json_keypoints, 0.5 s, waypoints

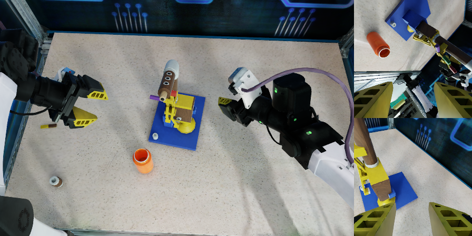R 388 -88 224, 63 61 -48, 75 -64 18, 39. L 313 220 276, 11 -71 -70, 60 -51 61, 50. Camera 34 34 826, 43 1 -90, 4 -100 1
{"right": {"points": [312.2, -160.4, 281.6, 366.4, -68.6, 219.0, 410.4, -106.6, 229.3]}, "left": {"points": [300.4, 305.0, 359.8, 334.2, 202.1, 297.5, 292.0, 238.2, 254.5]}}

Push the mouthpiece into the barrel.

{"right": {"points": [351.5, -192.2, 269.7, 405.8, -116.7, 188.3, 441.5, -163.2, 190.2]}, "left": {"points": [282.3, 342.8, 321.3, 326.8, 267.0, 232.3, 283.2, 311.5, 200.2]}}
